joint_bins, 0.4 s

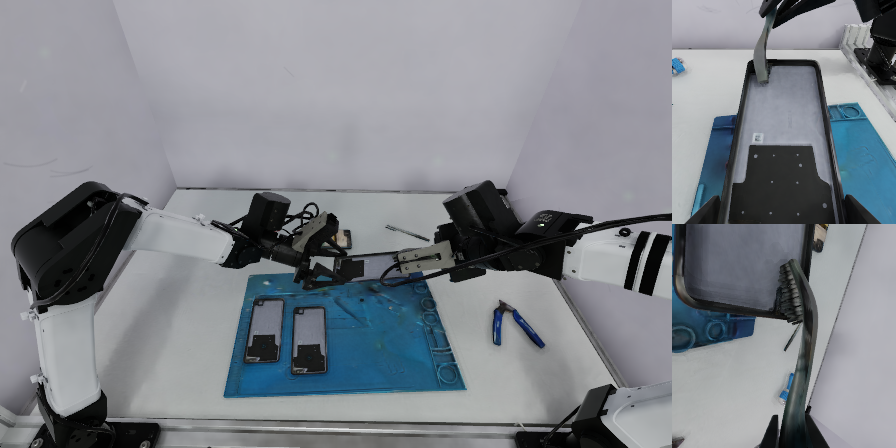R joints 44 75 57 -30 21 -73, 301 -199 191, 70 16 -70, 66 24 72, 15. L joints -39 112 65 15 50 23, 298 -3 138, -5 -94 -34, -100 5 2, 73. Camera -168 5 656, 76 1 -65, 2 -100 1

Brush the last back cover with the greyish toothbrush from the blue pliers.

156 112 119 112 142 147 0 128 127 128 128 128 128 170
